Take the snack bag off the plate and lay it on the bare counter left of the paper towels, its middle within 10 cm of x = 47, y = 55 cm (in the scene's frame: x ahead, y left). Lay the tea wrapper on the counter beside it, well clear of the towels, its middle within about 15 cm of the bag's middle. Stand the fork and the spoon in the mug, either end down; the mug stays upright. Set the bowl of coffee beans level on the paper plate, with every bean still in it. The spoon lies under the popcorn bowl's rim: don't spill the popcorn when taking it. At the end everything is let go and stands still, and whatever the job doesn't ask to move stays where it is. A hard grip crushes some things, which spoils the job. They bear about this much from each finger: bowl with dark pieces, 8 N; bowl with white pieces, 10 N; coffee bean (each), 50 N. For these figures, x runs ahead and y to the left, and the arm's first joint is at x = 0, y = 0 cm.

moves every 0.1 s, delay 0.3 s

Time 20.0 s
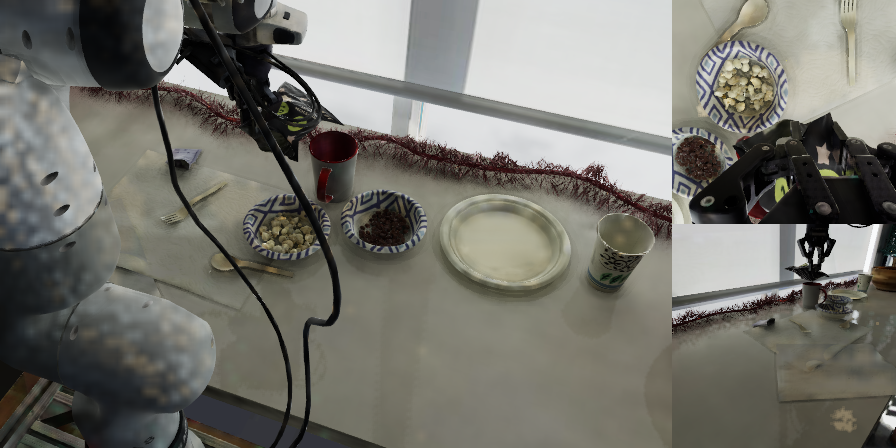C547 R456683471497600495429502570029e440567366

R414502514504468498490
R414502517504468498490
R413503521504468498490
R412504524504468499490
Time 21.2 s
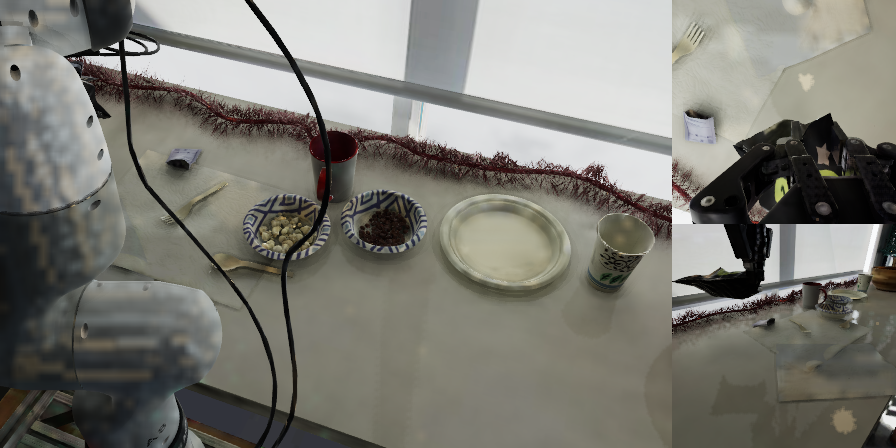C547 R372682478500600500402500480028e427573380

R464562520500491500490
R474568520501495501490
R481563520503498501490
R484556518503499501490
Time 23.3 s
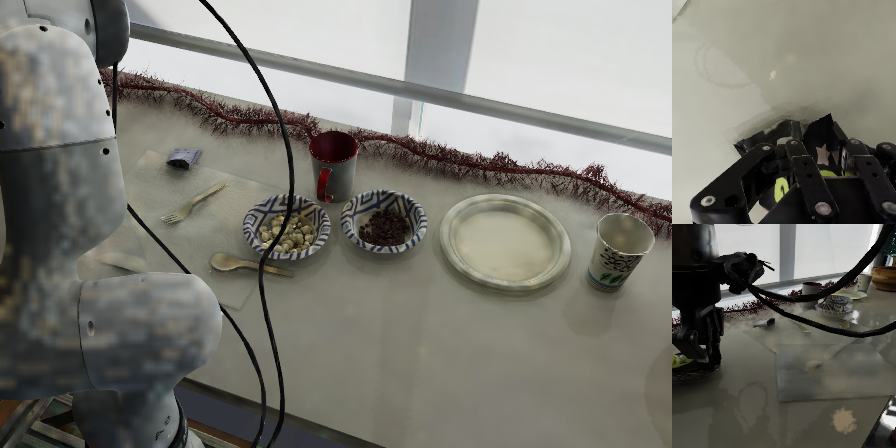C547 R350718486501600500408501460028e416594405

R501502499
R501502499
R501502499
R501502499
R501502499
R501502499
R501501499500500500540
R501501499500500500540
R501501499500500500540
R500498500500500500533
R499493501501500500524
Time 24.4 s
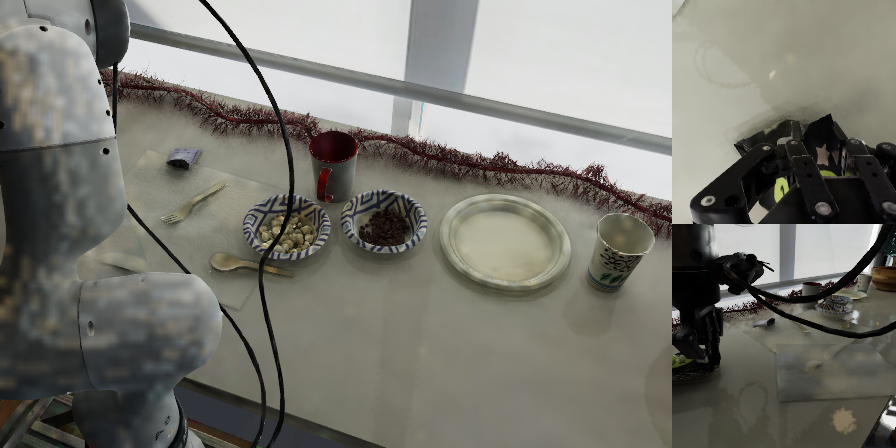C547 R350719486501600500408501460037e416595406

R499490502501500500514
R499490501
R499491500
R500493498
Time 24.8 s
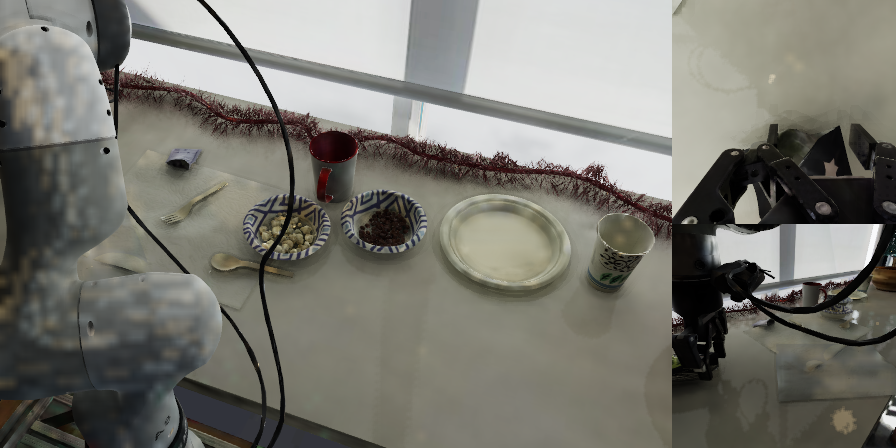C547 R350721486501600499408500460070e416596406

R500496497
R501499496
R502501496
R502501496
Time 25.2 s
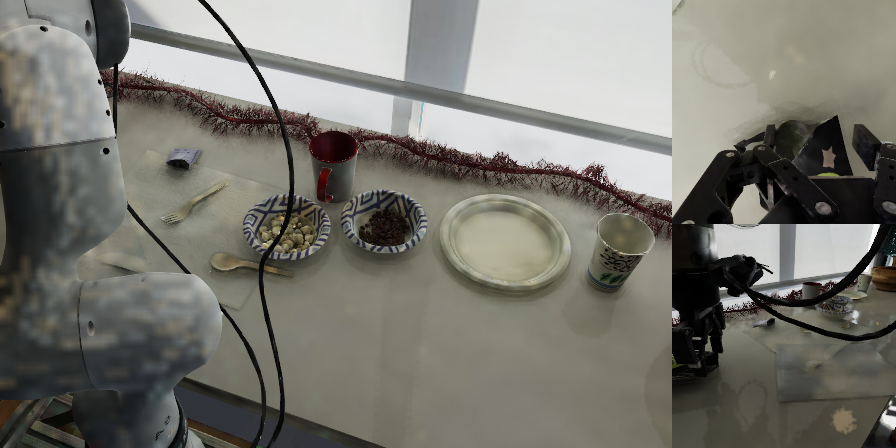C547 R350718487500600501408501460070e416595406

R502501496
R502500497
R501500498
R501489499
R500479499
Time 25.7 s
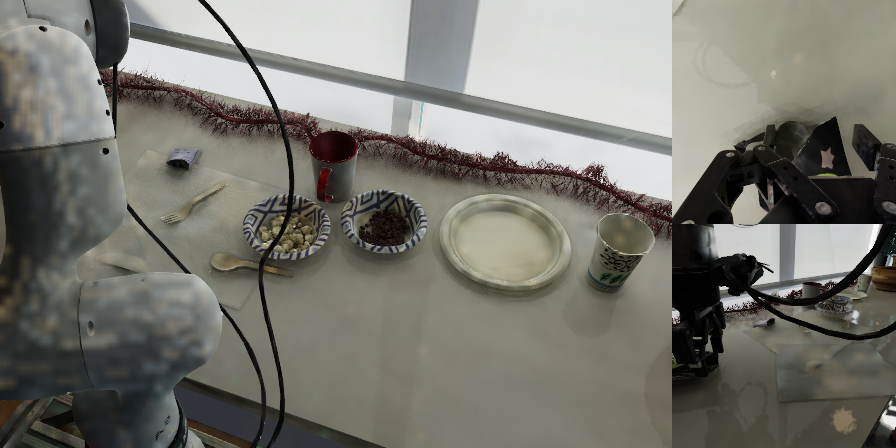C547 R350719486501600500408501460070e416595405

R502461500
R503447500
R516449502500504502500
R529458505500506502500
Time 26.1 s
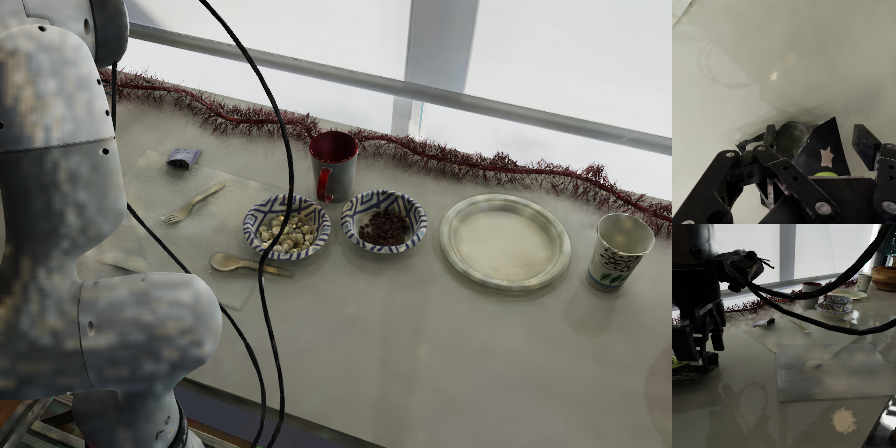C547 R350715486502600500408502460070e417593404

R552479508499510502500
R571496509499513502500
R584507511498515502500
R589511513499516502500
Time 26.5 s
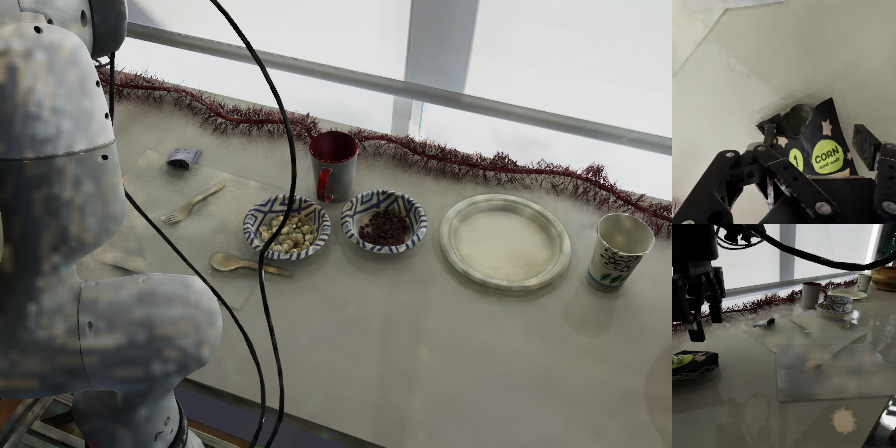C547 R356701488502600501406503466070e421587399

R588511515501516503500
R585509516502516503500
R581508515503515503500
R578507515503515503500
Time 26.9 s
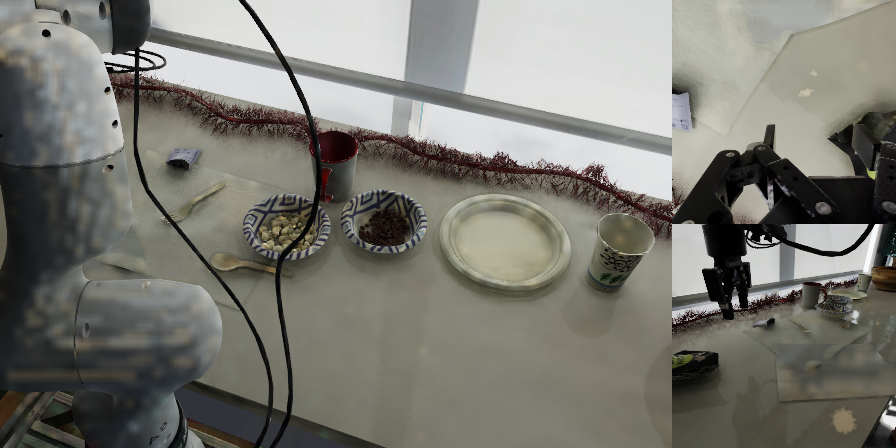C547 R384703491504600498401503484070e428583396

R567506514503513504500
R557505513503511504500
R539504511503507503500
R525503510503504503500
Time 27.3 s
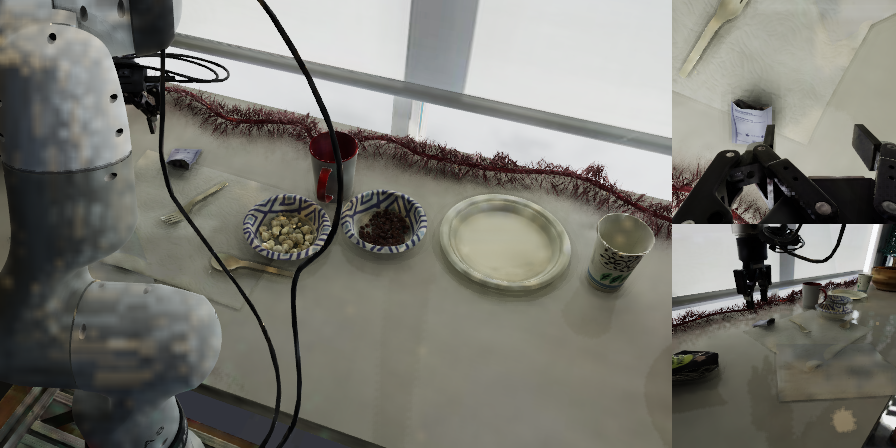C547 R410705495503600497400503502070e435582395

R511502508503501503500
R502501507503499503500
R499501506502498503500
R499501506502498503500
